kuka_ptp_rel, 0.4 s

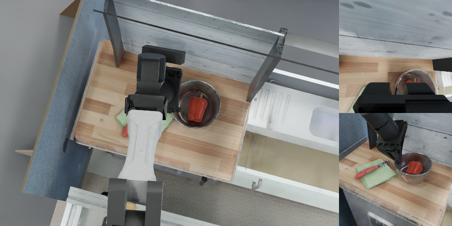R joints 11 93 55 -24 18 2, 336 13 36, 49 -22 -85, 1 -97 25, 4. Camera 58 -47 1422, 17 4 -98, 26 -97 0

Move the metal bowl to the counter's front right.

PTP_REL {A1 -5.24, A2 -13.19, A3 -9.05, A4 -3.05, A5 -2.22, A6 -4.54}
GRIP(0.0)
